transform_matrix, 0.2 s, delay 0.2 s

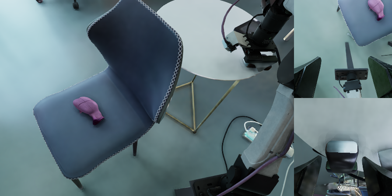R 380 -516 699, -4 -6 -100, 98 -17 -3, 76. L 280 332 899, 45 -1 -89, 0 -100 1, 87. Camera 31 -6 1162, 47 -16 -87, -19 -98 8
right matrix: 0.168 0.985 -0.044 0.380 0.984 -0.170 -0.058 -0.516 -0.065 -0.033 -0.997 0.699; gripper: 0.076
left matrix: 0.892 -0.003 0.453 0.280 0.001 -1.000 -0.007 0.332 0.453 0.007 -0.892 0.899; gripper: 0.087

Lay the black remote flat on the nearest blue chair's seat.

right gripper: 0.019
